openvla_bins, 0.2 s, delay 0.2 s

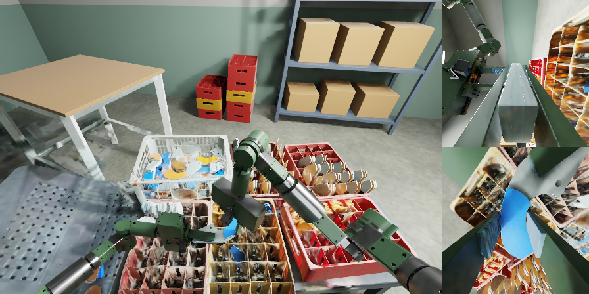R 38 246 650, -6 79 61, -73 -45 51, 35. L -32 280 644, 99 9 -11, 0 79 62, 12. Base. Camera 908, -1 -79 -62

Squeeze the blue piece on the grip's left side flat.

129 129 130 129 128 128 54 127 129 128 128 127 128 0 128 128 128
